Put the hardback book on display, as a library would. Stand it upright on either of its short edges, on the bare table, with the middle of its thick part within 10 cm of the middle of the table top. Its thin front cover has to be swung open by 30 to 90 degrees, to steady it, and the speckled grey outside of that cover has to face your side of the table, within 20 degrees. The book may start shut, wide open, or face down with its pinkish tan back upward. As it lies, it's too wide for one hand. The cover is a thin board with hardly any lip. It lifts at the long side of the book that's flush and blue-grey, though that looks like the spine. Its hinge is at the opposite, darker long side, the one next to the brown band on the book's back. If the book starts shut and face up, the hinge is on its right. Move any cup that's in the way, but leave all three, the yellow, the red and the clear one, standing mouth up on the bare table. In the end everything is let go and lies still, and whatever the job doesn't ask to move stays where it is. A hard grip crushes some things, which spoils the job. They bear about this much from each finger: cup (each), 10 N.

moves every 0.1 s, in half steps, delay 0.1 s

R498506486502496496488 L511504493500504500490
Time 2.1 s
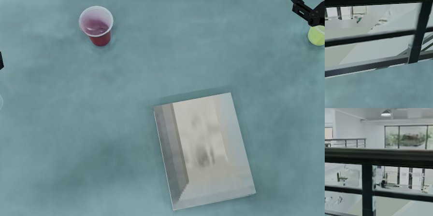C572 R568686368457527586589500545064e590677247 L413691337510560579599495491065e426669233

R493512473505490493488 L520508486500510502490
R487526444508480485480 L542518469500520504484
R483536423511472479486 L558524457500526504489
R484546403511466475480e531496443 L575534445498532504484
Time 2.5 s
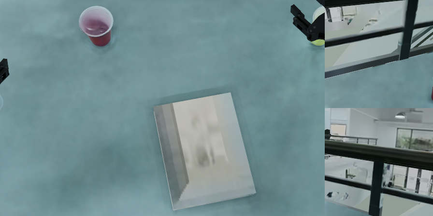C572 R566689360450526583583488554045e591677243 L419692333517560578598498480049e427671230

R483550393514462471487e533492442 L584536438498536504489
R487552390516462470480 L589538432498540504484
R483552389516462472486 L587538432497540506489
R480552387514462471483 L587536434497538506484
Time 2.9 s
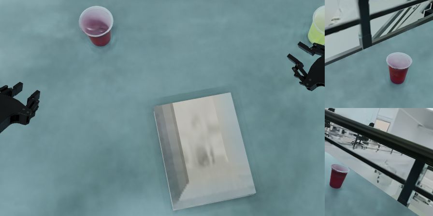C572 R562699339435530570560463571021e596676232 L436700320535562570589502454030e429674222

R482550387514462469489 L589536434498538504489
R481548389514462469488 L589536434498540504486e502504464
R481548391516462470495 L587536434499540506491e498502466
R483548395516464472500 L581534433499538508487
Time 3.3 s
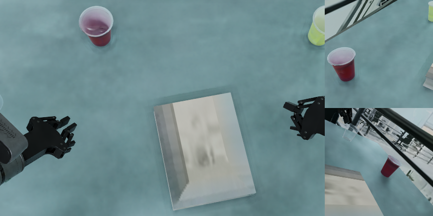C572 R557709316425539554527444578000e598674223 L455707306551565556571505430011e431676216

R482548397514466471500e510484455 L583534434497538506491
R485542411511470475500e509484459 L586532436500538504500
R493536425509474479500 L582532440500536504500
R495524445506482485500 L578532441497536506500e495498489
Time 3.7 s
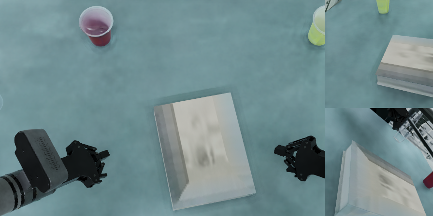C572 R553718296422549540496433574000e598672215 L473714293562568540548508413000e433676212

R494516463503488490500 L574530443499534506500e487494494
R496508483503494494500 L558524453499528506500
R499502494 L549522460500524504500
L537514474501518504500
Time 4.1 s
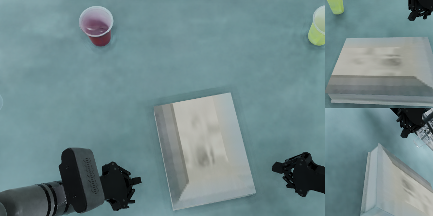C572 R553721290423553535486432572000e598671212 L487720282566571524526508404000e433676211

L526510481500512502500e487494504
L513504492e484492502
hold
hold
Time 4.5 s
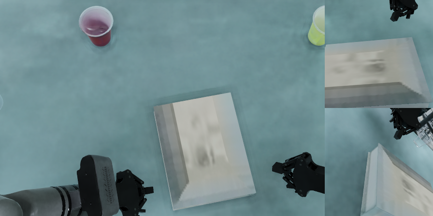C572 R553721290423553535486432572000e598671212 L492722278567572519518509402000e432676212

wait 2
R490518503 L508518503
R481534506 L514536504
R473548509 L520552504
R469558508 L524562505e506502499
